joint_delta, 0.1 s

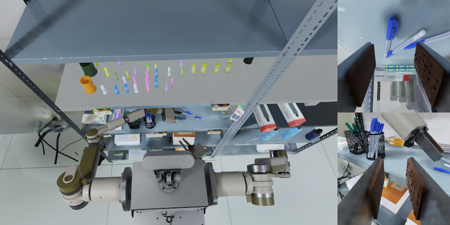R joints -76 46 -114 -85 50 112, 341 -107 90, 81 58 -9, 58 -81 0, 23. L joints 26 86 -59 -104 34 -131, 551 -108 53, 9 -75 -65, 99 11 1, 40. Camera -111 4 1361, 47 -2 -88, -4 -100 0

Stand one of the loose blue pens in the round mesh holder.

R503501495507498496498 L499509514489507499501
